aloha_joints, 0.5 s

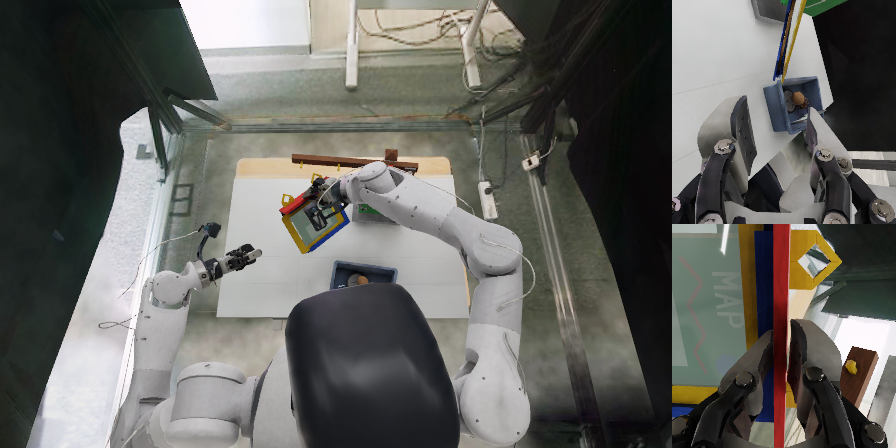R joints 0 -74 -19 -66 -73 -31 -13, 539 105 241, 19 76 -62, 56 43 71, 9. L joints 109 -52 -100 -104 -9 -19 -59, 380 250 204, 49 -80 -34, -29 -52 80, 39. Camera 29 17 1239, 39 1 -92, 0 -100 -1
[1.899, -0.901, -1.751, -1.811, -0.156, -0.336, -1.024, 0.31, -0.003, -1.293, -0.323, -1.159, -1.268, -0.538, -0.231, 0.07]

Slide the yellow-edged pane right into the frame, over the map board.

[1.903, -0.907, -1.776, -1.800, -0.159, -0.343, -1.051, 0.32, -0.085, -1.135, -0.285, -1.488, -1.251, -0.200, 0.143, 0.00]
